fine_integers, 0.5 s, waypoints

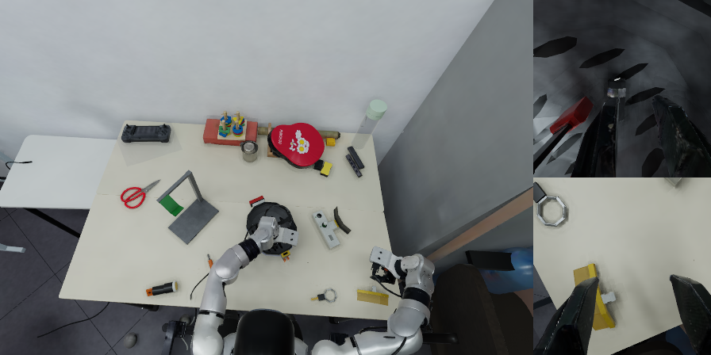R 266 -339 123, 12 37 -92, 93 -36 -2, 55. L 347 -14 50, -3 -22 -98, -99 12 0, 26. Camera 46 19 1061, 49 2 -87, 7 -100 2
26569,-33948,12332,-23672,-16070,-4644,5500,34728,-1390,4981,19679,-22212,2163,2564

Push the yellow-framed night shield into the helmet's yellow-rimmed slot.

19607,-35383,5686,-21006,-19654,-4557,5606,34716,-1405,4971,19695,-22195,2167,2461
